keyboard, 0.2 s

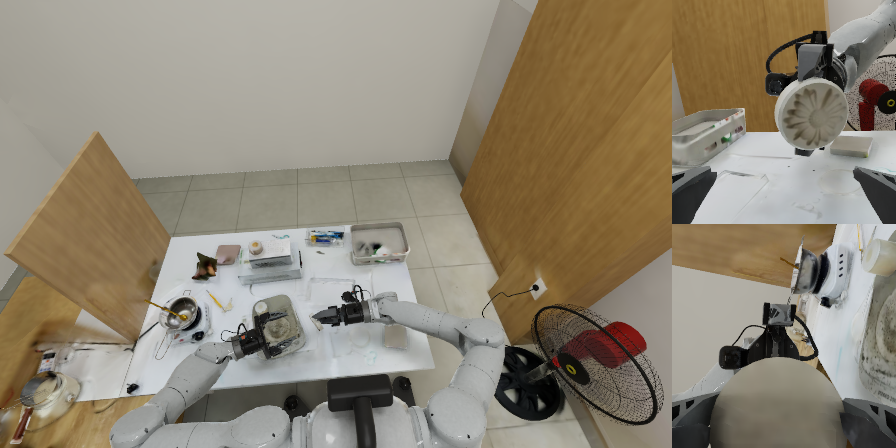R -78 1033 438, -99 6 -12, 4 99 16, 67. L -178 1045 421, 91 4 40, 40 13 -91, 78. Camera 1201, -1 76 65, 100 1 0

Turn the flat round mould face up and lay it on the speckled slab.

R> d8 r3 s1 k3 e2 j2 x41 L> d8 r1 s5 i1 l2
